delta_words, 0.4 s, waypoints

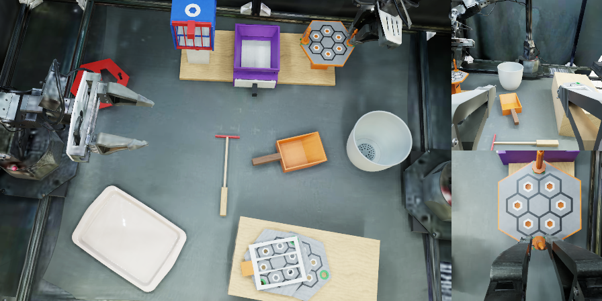R 295 789 511, -50 86 -3, 1 4 100, 12. L -129 644 248, 100 3 -8, -8 -6 -99, 65. Camera 916, 1 96 30, 100 -1 0

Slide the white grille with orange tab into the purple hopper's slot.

R right 1 down 1 tipaway 0 open 14 L right 0
